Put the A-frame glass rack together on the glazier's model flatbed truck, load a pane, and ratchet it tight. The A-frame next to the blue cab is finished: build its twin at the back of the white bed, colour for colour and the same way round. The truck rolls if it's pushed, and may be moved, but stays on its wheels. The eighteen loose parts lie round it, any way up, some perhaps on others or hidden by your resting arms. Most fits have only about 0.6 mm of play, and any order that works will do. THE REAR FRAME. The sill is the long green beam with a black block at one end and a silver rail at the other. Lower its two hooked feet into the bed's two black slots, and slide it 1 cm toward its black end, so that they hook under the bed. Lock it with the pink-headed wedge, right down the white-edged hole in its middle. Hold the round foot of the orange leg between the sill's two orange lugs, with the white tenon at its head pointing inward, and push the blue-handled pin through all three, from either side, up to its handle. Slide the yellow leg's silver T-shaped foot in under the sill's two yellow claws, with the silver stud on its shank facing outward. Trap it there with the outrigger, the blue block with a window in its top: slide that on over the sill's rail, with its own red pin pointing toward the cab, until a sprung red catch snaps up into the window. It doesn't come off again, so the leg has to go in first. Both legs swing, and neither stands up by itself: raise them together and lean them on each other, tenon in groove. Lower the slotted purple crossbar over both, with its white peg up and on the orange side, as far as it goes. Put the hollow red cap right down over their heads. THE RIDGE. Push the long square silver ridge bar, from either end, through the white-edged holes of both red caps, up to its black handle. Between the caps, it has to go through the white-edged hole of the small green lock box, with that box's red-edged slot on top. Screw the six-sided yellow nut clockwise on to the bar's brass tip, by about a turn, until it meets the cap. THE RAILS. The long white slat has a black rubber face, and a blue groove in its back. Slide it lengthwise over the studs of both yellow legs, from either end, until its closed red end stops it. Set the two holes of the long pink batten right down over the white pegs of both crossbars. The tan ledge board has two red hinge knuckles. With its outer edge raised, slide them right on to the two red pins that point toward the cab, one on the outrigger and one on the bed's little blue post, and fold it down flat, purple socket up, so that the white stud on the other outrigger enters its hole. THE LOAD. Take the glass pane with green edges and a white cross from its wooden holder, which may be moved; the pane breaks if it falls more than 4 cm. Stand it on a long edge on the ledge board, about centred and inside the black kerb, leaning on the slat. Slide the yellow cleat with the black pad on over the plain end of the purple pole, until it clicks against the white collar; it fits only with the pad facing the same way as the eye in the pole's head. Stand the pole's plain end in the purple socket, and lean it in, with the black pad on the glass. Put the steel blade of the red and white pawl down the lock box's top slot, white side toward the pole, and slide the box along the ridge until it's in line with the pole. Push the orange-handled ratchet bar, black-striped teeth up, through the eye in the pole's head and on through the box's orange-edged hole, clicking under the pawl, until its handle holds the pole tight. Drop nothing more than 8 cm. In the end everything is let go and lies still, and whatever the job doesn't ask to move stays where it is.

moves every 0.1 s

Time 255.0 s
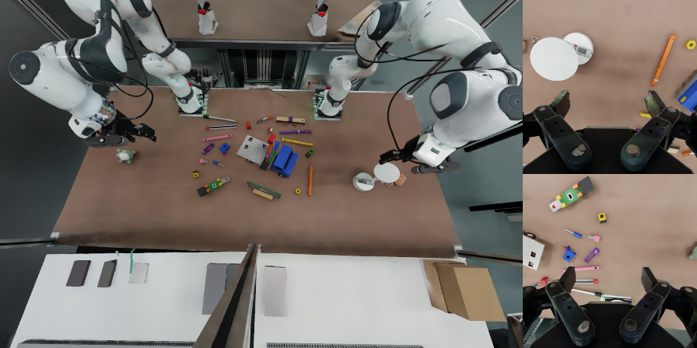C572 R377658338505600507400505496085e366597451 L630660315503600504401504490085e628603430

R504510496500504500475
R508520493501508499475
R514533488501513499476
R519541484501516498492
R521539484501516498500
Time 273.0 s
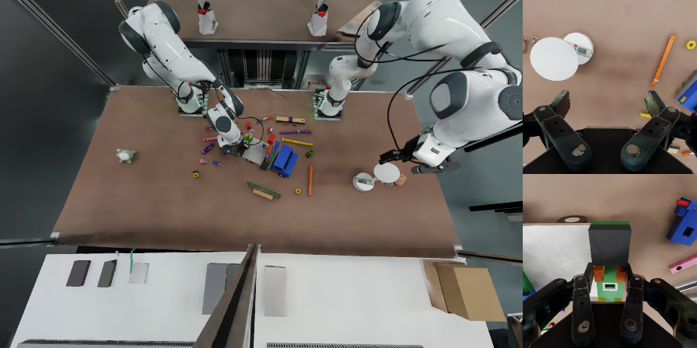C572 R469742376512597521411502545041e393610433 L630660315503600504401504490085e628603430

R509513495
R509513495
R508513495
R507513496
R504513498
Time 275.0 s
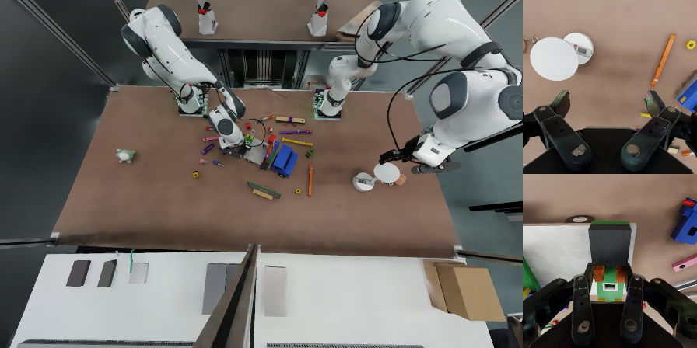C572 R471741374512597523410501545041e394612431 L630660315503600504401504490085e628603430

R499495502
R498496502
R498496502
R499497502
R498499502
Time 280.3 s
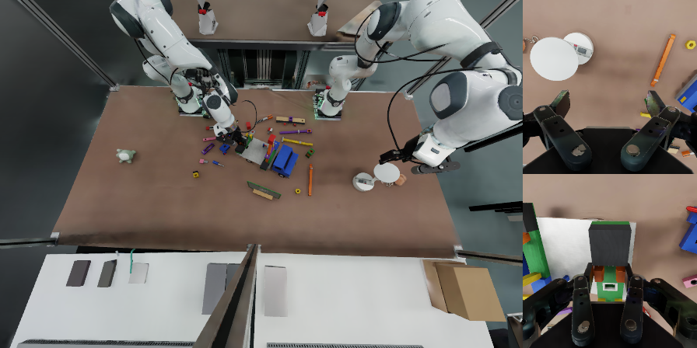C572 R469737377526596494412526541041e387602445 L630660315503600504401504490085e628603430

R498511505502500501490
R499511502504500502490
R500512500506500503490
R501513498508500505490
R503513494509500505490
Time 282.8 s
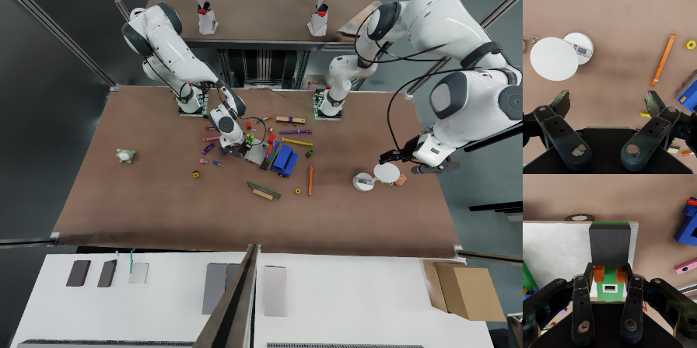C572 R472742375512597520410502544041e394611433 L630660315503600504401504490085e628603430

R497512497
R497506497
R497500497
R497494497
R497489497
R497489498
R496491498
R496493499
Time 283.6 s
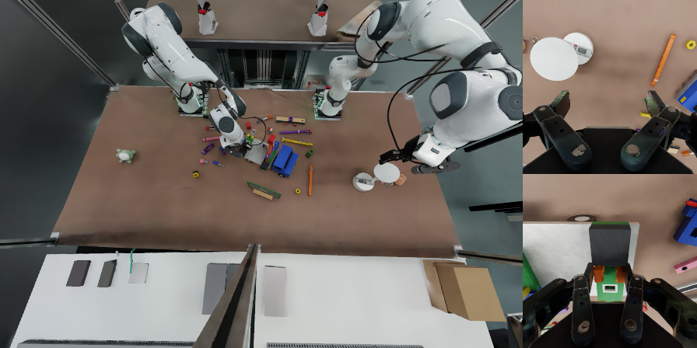C572 R472741374512597520410502544041e394611432 L630660315503600504401504490085e628603430

R495494500
R495494501
R495494501
R496494501
R497494501
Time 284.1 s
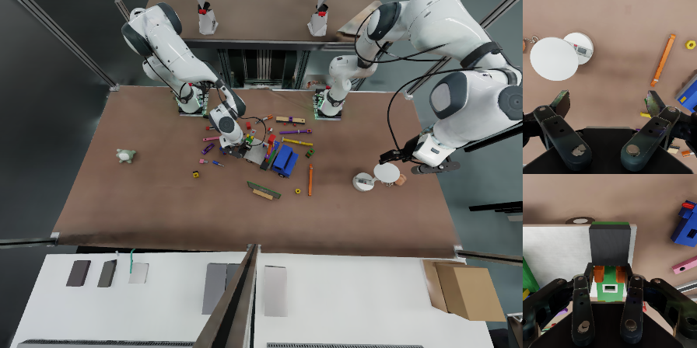C572 R471741374511597520410501544041e394611432 L630660315503600504401504490085e628603430

R498495502
R499496503
R499497503
R499499503
R498501502
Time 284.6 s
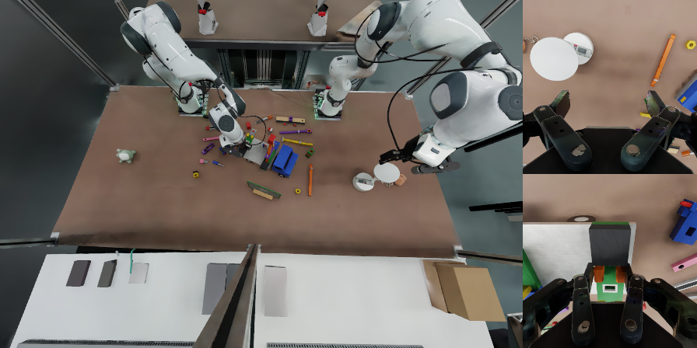C572 R471739374511597520410501544041e394610433 L630660315503600504401504490085e628603430

R498502502
R498502502
R498502501
hold
hold
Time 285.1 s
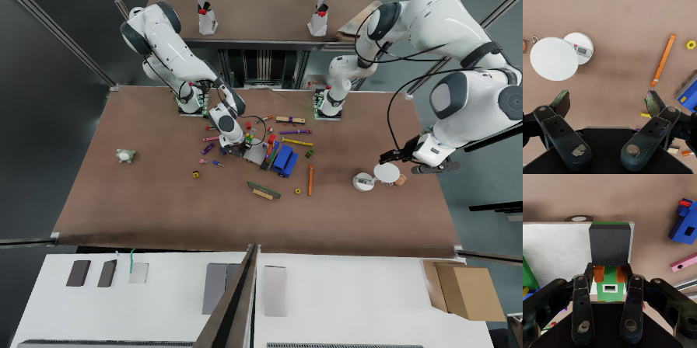C572 R471739374511597520410501544041e393610433 L630660315503600504401504490085e628603430

hold
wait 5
R500498500496500497490
R499496501492500495490
R498494503490500493490
R496492507489499493490
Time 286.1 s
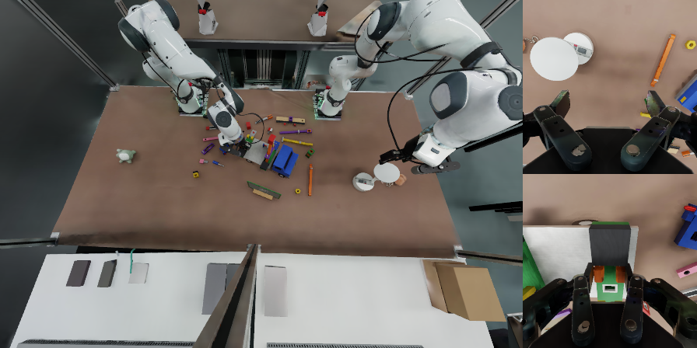C572 R471739373515598512411508545041e392608436 L630660315503600504401504490085e628603430

R495490508488499492490
R495490508488498492490
R495490507488498492490
R496491507488498492490
R497493505492498494490
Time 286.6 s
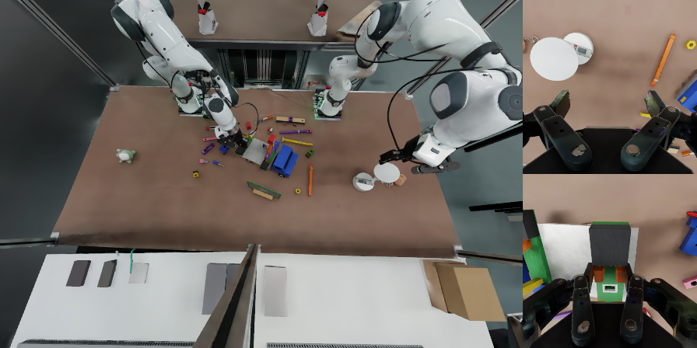C572 R470737374523597495412523542041e388604443 L630660315503600504401504490085e628603430

R498495505496499496490
R500496503499499497490
R503496500
R504497500
R505497500
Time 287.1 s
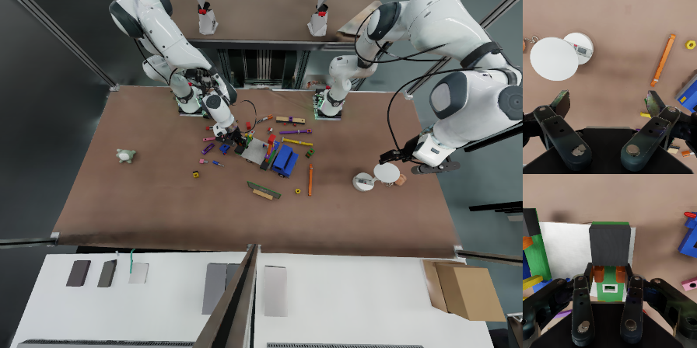C572 R469736375525596493412526541041e387602445 L630660315503600504401504490085e628603430

R504497500
R504498500
R503498500
R503499500
R502499500
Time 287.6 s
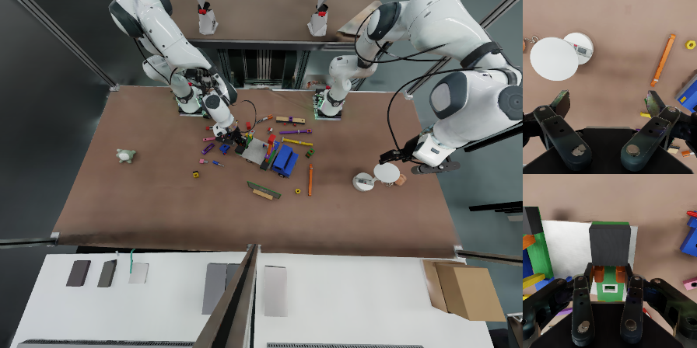C572 R469736375527596493413527540041e387602445 L630660315503600504401504490085e628603430

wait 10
R500504499
R500506499
R500508499
R500511499
R499511501
R498512503
R498513505
R497513507
R497513508
R496513508
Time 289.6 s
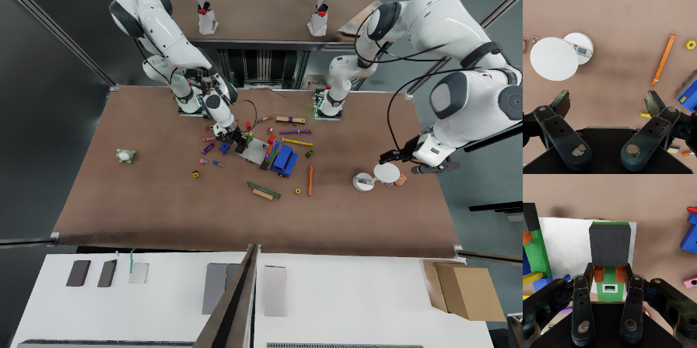C572 R469736377526596494413527541041e387602445 L630660315503600504401504490085e628603430

R497513504502500502490
R499513501505500503490
R500513499507500504490
R502514495509500505490
R505514492509500505490
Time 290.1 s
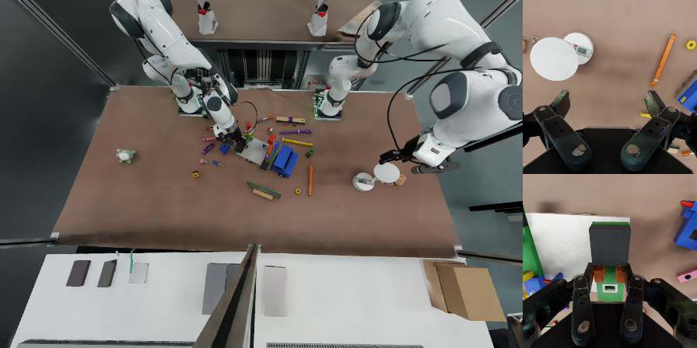C572 R468738379523597500412521542041e388603444 L630660315503600504401504490085e628603430

R506516490509501506490
R506518489509501506490
R505519489509501507490
R504520488509501507490
R504519488509501507490
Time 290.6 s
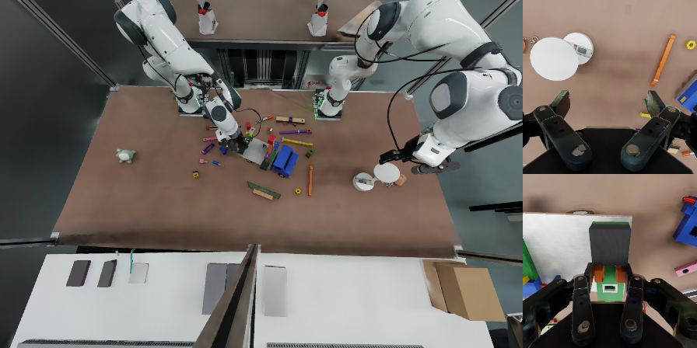C572 R470740378519598512410512543041e391606439 L630660315503600504401504490085e628603430

R503519487509501508490
R502519487509501508490
R501519486506501507490
R500518486503502506490
R498516488501502505490
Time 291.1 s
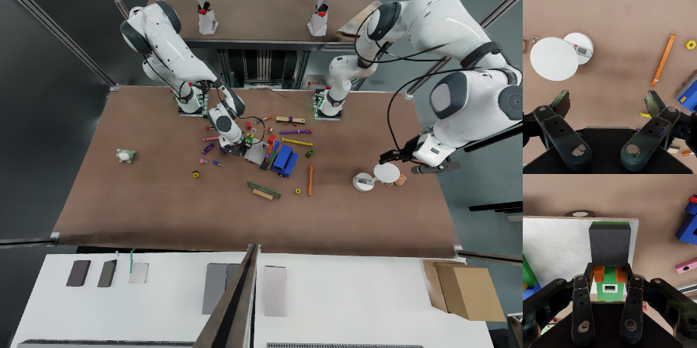C572 R472742376515597520410505543041e394610433 L630660315503600504401504490085e628603430

R497514491500502505490
R495512493500502505490
R495512494500502505490
R495512494500501505490
R495512494500501505490
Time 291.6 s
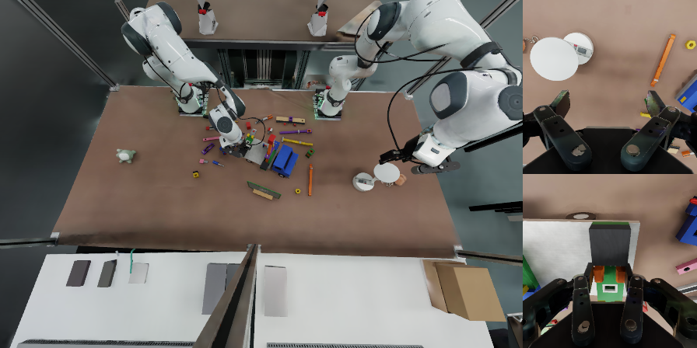C572 R472742375514597521410504544041e394611433 L630660315503600504401504490085e628603430

R495512495500501504490
R496512496500501503490
R496512497
R496512497
R496512497
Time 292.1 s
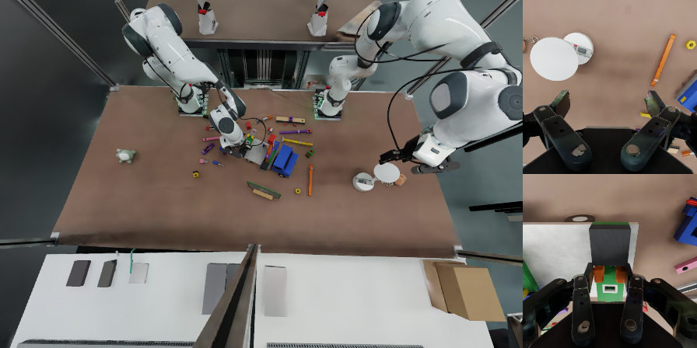C572 R472742374512597521410502544041e395611432 L630660315503600504401504490085e628603430

R496512497
R496506497
R496500498
R496495498
R497489499
R497489499
R497490499
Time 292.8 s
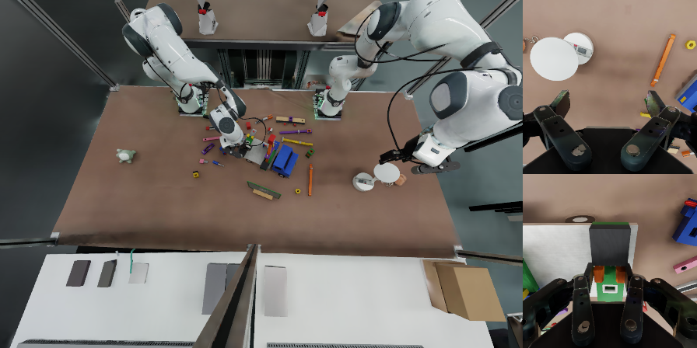C572 R472741374512597521410501544041e394611432 L630660315503600504401504490085e628603430

R497491500
R496493501
R496493501
R497493502
R498494502
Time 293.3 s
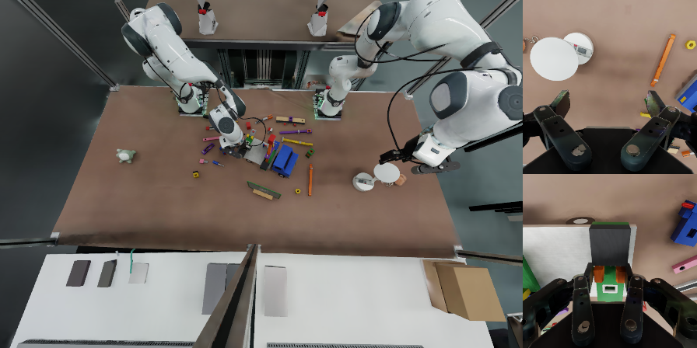C572 R471740373511597521410501545041e394611432 L630660315503600504401504490085e628603430

R499496503
R499498503
R499500504
R498502503
R498502503
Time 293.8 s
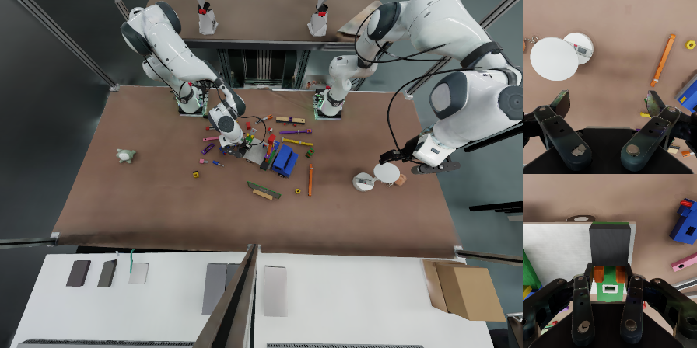C572 R471739374511597521410501544041e394611433 L630660315503600504401504490085e628603430

R498502501
hold
hold
hold
hold
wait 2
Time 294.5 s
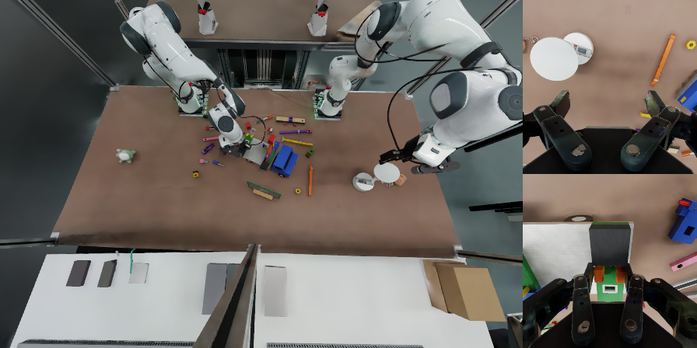C572 R471739374511597521410501545041e393610433 L630660315503600504401504490085e628603430

hold
R500498501496500497490
R499496502492500495490
R497494504489499494490
R495492507488499493490
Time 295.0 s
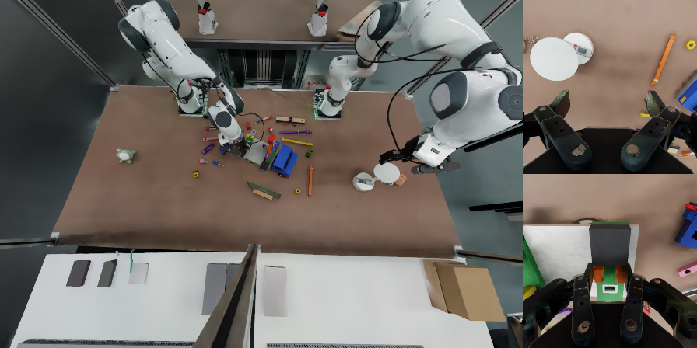C572 R472739373516598512411509545041e392608436 L630660315503600504401504490085e628603430

R494490508487499493490
R493490508487498493490
R493490508488498493490
R494490507488498492490
R496492505492498494490
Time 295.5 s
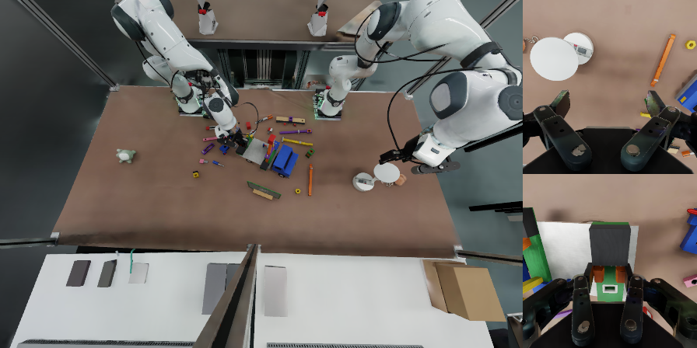C572 R470737375524597495412524542041e388603443 L630660315503600504401504490085e628603430

R497495504496498496490
R499496502
R502496499
R503497498
R503497498
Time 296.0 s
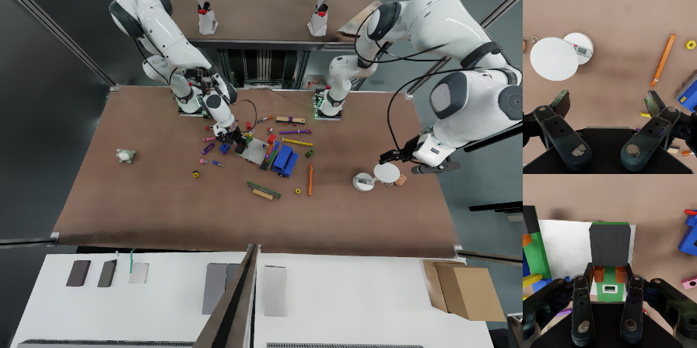C572 R469736376525596493412526540041e387602445 L630660315503600504401504490085e628603430

R503497499
R503498499
R502498499
R502499499
R502500499
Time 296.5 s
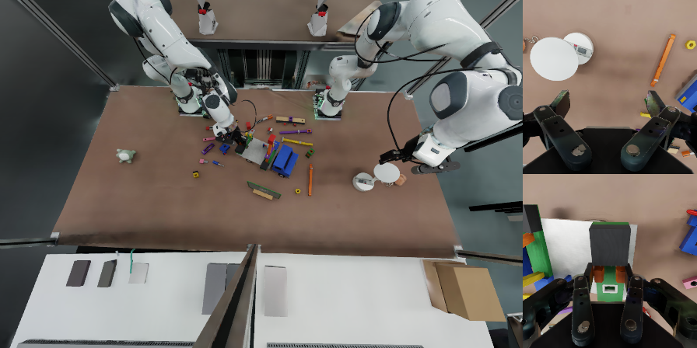C572 R469735376527596493412527540041e387602446 L630660315503600504401504490085e628603430

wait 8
R500504500
R500506500
R500508500
R500511500
R500511503
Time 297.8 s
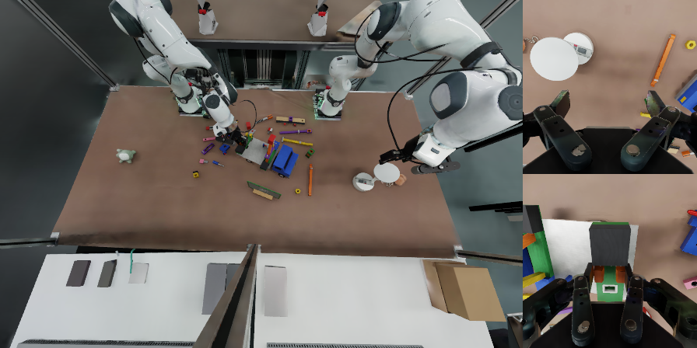C572 R469735376527596493413527540041e387602446 L630660315503600504401504490085e628603430

R499512505
R499511506
R498510507
R497510507
R496510508
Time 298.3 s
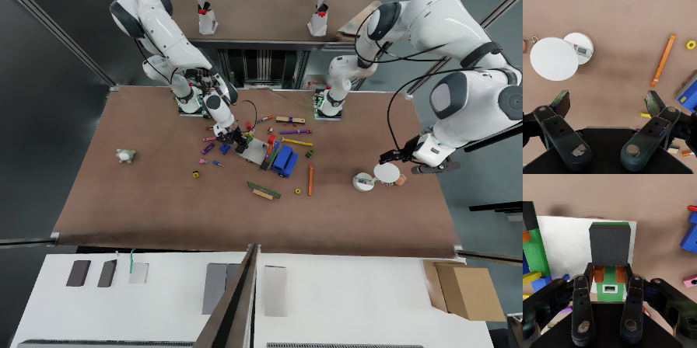C572 R469737377526596495412526540041e387602445 L630660315503600504401504490085e628603430

R497511505501500501490
R498511502504500503490
R500511500506500504490
R501512497508501505490
R504512494509501505490
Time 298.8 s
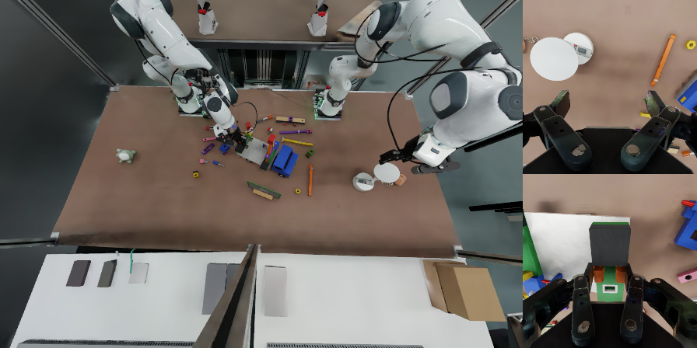C572 R468738379523597500411521541041e388603444 L630660315503600504401504490085e628603430

R505513492509501506490
R506515491509501506490
R506516490509501507490
R505516490509501507490
R504517489508501507490
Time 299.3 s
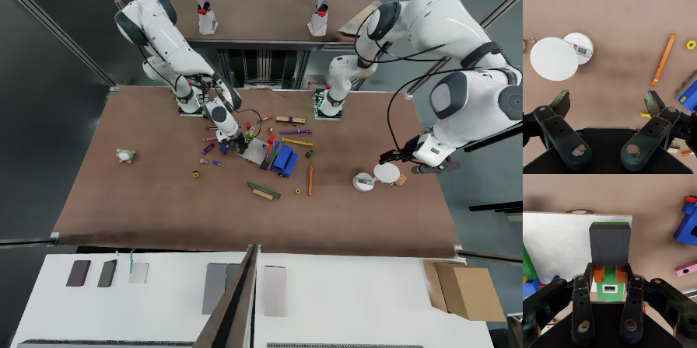C572 R470740378519597512410512543041e391606439 L630660315503600504401504490085e628603430

R503517488508501508490
R502517488508501508490
R501515488505502507490
R500514488502502506490
R498512490501502505490
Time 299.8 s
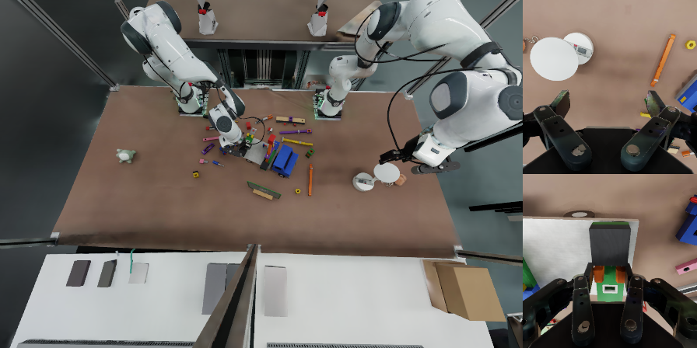C572 R472742376515597520410505543041e394610433 L630660315503600504401504490085e628603430

R497511493500502505490
R496511495500502505490
R496511495499502505490
R496511495499501504490
R496511495499501504490
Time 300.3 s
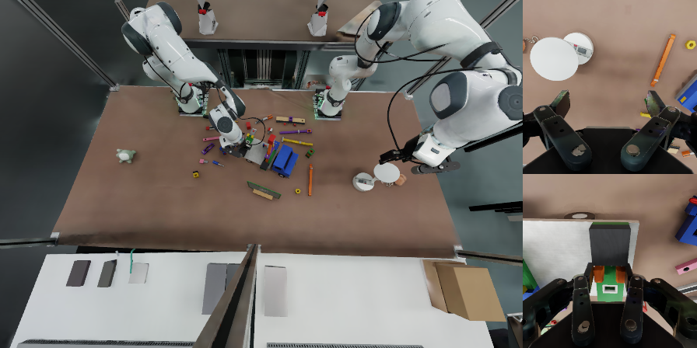C572 R472742375514597521410504544041e394611433 L630660315503600504401504490085e628603430

R496511495500501504490
R497510497
R497510498
R498510498
R498510498
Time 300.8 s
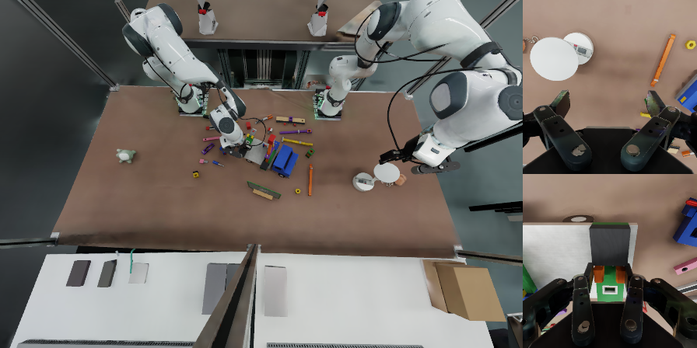C572 R471743375512597521410501544041e395612432 L630660315503600504401504490085e628603430

R498510498
R498504498
R498498498
R498492498
R498487498
R498487498
R498488499
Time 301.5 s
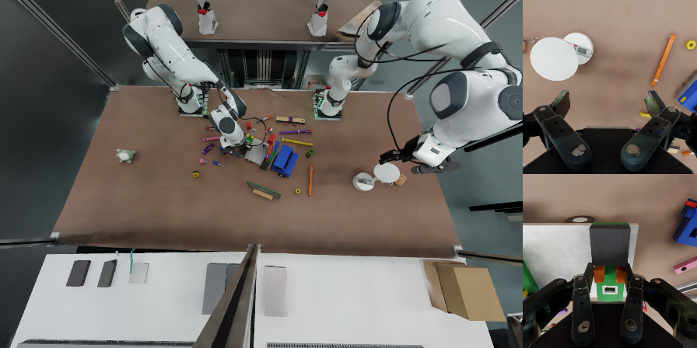C572 R472742374511597521410501544041e395612432 L630660315503600504401504490085e628603430

R497490500
R496491500
R496492501
R496493501
R497494502
